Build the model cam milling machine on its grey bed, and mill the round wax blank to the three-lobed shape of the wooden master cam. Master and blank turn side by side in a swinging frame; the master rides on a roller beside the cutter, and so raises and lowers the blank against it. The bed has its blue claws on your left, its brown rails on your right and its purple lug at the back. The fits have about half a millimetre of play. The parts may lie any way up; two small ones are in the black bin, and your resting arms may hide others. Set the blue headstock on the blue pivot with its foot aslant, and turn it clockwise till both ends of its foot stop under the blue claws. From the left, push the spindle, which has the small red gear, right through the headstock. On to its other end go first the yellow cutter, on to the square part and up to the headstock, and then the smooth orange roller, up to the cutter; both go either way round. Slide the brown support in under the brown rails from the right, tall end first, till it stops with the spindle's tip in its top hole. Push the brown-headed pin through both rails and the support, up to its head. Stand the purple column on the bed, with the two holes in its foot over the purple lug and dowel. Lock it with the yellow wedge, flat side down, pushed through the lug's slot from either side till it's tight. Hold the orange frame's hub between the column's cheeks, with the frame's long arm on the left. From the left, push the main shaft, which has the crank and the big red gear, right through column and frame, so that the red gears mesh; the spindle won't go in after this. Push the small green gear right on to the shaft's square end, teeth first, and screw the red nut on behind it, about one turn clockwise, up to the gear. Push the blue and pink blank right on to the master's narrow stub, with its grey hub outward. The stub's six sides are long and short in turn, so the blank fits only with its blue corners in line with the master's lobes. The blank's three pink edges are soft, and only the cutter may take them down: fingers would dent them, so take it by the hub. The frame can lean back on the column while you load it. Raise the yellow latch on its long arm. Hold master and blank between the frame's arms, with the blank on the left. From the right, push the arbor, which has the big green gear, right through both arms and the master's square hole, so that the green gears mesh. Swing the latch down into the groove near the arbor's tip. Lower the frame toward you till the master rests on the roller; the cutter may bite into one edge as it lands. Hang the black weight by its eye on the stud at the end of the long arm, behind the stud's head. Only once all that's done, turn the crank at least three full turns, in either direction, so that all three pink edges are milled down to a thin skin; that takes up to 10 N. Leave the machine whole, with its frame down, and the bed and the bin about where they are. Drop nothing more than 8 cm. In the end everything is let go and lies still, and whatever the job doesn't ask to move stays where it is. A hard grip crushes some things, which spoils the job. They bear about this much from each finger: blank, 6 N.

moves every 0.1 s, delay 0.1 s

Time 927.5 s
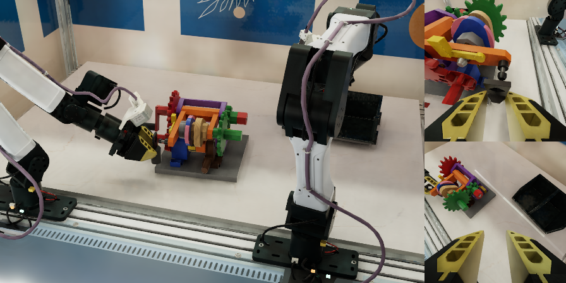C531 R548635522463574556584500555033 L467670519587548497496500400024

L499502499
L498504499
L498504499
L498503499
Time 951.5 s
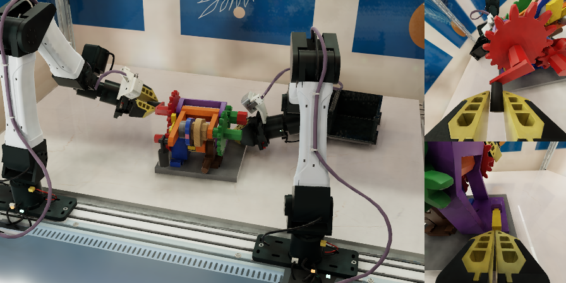C531 R508682555407531518520503598000 L463664562594533505486554417017

R488492500505496500500 L507448490500510491490
R488492500505497500500 L506452481498510491490
R487492500505496500500 L505459473495510492490
R487492500504496500500 L503468466492510493490
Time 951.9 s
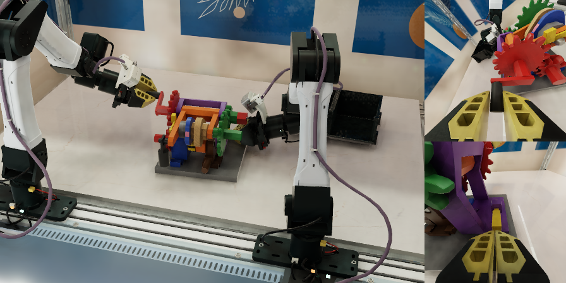C531 R508682555407531518520503598000 L463656561594533503485552416017

R488492500505496500500 L501475460489509495490
R487492500504496501500 L500484457488508496490
R487492500505496501500 L499493457488507497490
R487492500505496500500 L499499460488507497490
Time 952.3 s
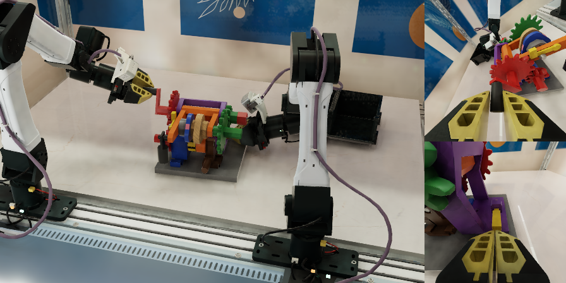C531 R508682555407531518520503598000 L461651553594534501484548414017

R487492500504496500500 L500504465488507498490
R487492500504497500500 L500506469488506499490
R487492500504497501500 L500508471488506499490
R487492500505496500500 L500509472489506499490
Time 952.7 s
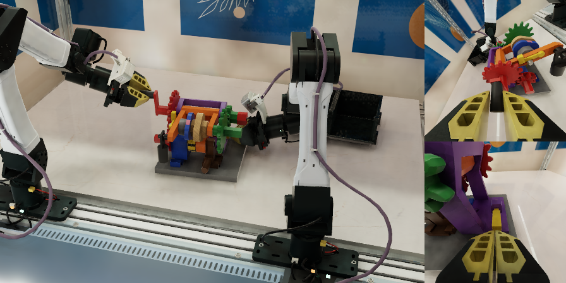C531 R508682555407531518520503598000 L460651549594534500484545412017

R487492500505496500500 L501509475490505499490
R488492500505496500500 L500510475490505500490
R487492500505496500500 L500511476490505500490
R487492500504496500500 L500511478491505500490
